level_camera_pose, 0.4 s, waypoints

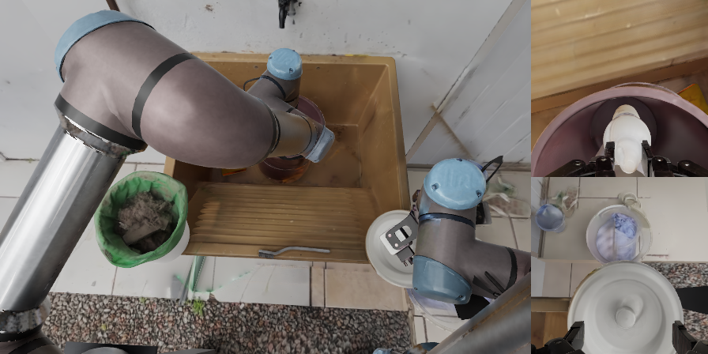R 312 797 195, 17 98 -1, -4 0 -100, 87. L 26 958 539, 0 100 -1, -95 0 30, 30. Camera 1201, -2 92 39, 100 2 0
R578699299517598499496500400087 L507740385500600499405500530030

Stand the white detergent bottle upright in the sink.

R578699299517598499496500400088 L507710385500600499405500530000
